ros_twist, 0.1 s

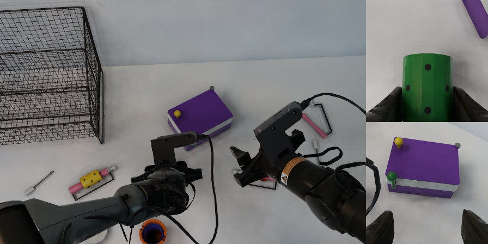R 300 -149 175, 70 35 -62, 53 -84 11, 53. L 302 14 42, 50 3 -87, 8 -100 1, 36. Camera 10 -6 783, 49 -3 -87, -6 -100 0

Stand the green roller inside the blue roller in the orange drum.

right_twist: {linear: {x: 0.008, y: 0.024, z: 0.008}, angular: {x: 0.82, y: 0.86, z: -0.81}}
right_gripper: {position: 0.052}
left_twist: {linear: {x: 0.062, y: -0.004, z: 0.061}, angular: {x: -0.12, y: -0.22, z: -0.71}}
left_gripper: {position: 0.028}
